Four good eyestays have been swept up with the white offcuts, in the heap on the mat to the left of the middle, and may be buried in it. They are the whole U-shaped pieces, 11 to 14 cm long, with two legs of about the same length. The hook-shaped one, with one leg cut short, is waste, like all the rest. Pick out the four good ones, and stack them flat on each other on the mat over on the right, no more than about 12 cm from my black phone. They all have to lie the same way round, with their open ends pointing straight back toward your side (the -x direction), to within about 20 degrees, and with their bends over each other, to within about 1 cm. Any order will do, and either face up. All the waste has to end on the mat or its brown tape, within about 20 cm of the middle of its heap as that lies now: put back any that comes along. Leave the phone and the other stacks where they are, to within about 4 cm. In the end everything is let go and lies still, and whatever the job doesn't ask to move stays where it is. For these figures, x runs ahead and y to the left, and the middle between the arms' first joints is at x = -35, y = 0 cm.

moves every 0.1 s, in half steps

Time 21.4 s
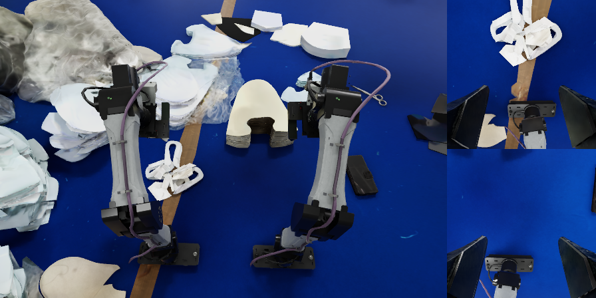C557 R559665367501588547600499500087 L442665369503590544600498496087

L501526510496498502500
L501552522490498503500
L499600542484496507500
L500628562479494513500
L497650578477490517500
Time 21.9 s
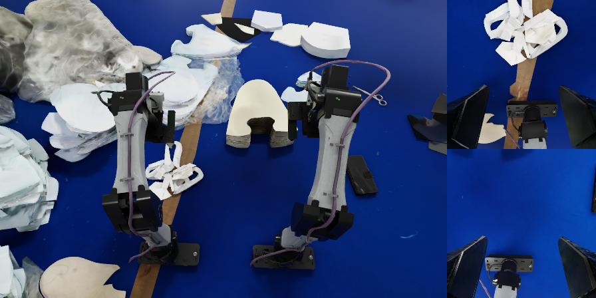C557 R559665368501588547600499500087 L444682372502595532600499496087

L494654588479488519500
L492652588483488519500
L492650586485488519500
L493650584485488521500
L493654582483488521500
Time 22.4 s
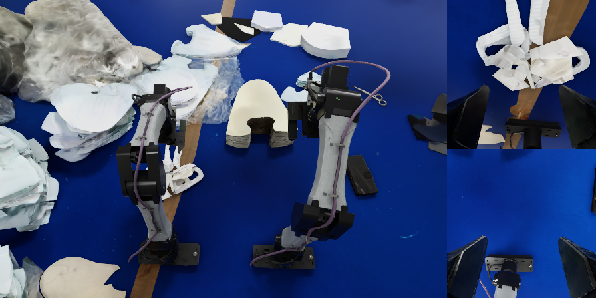C557 R559665368501588547600499500087 L444714387492599513600508500087

L494630566485490519500
L492600556489490517500
L493542544499494512500
L494506536505496508500
L495492520506496506500
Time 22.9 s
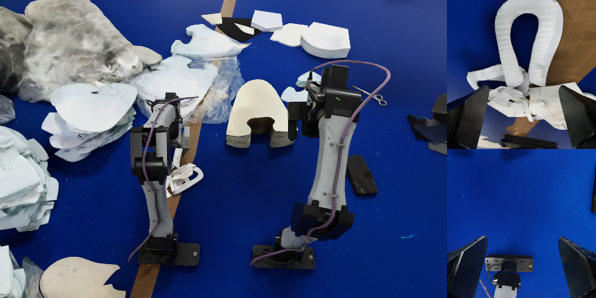C557 R559665368501588547600499500087 L444731394486599506599514502087

L495492512502498506500
L496494506500498506500
L498494506
hold
L500502496
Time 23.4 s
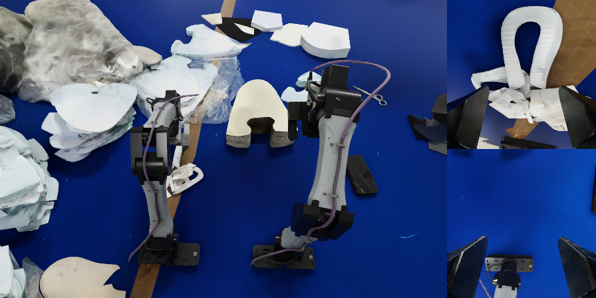C557 R559665368501588547600499500087 L443729396484598508599516504087

L499506492
L499504490
L499500492
L499498492
L500498494
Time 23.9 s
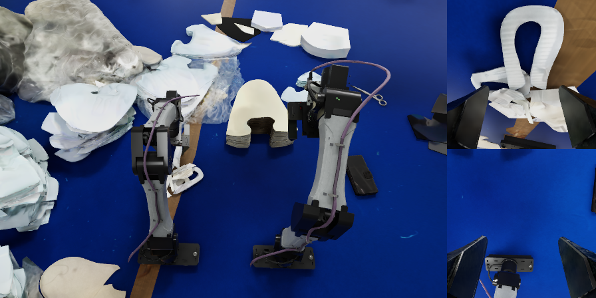C557 R559665368501588547600499500087 L443730396483598507599516504087

L500498494
hold
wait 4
L500512504
L500526506502502500500
L500538504
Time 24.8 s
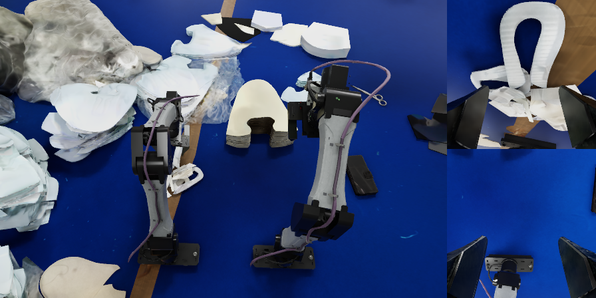C557 R559665368501588547600499500087 L443730395483598505599516503087

L500548506
L500544504
L499534508
L499522508
L499518508
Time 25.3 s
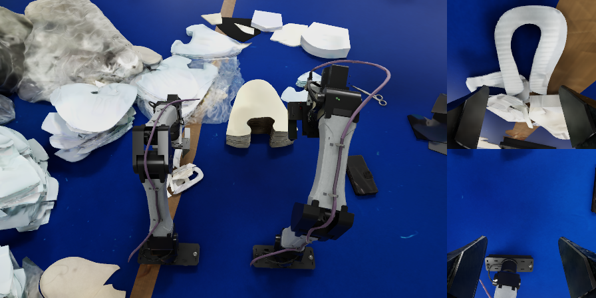C557 R559665368501588547600499500087 L443734395483598505599516503087

L500518506
L500518506
L500514504
L500508504
L500506504
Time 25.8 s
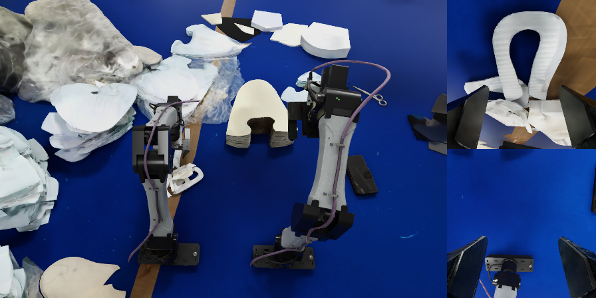C557 R559665368501588547600499500087 L443736395483598506599516504087

hold
hold
hold
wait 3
L500508496
L500516496
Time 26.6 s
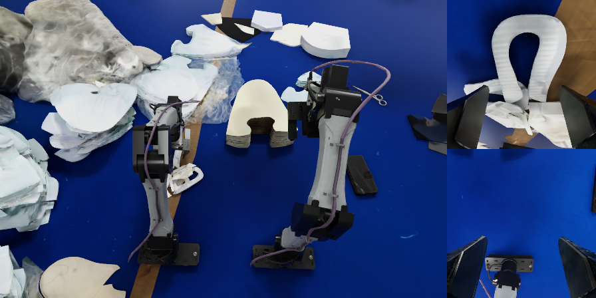C557 R559665368501588547600499500087 L443737395483598506599516503087

L500522498
L500524502
L500516506
L500514506
L500514506
L500514506
L500514506
L500514506
L500514506
L500514506
L500514506502500500460
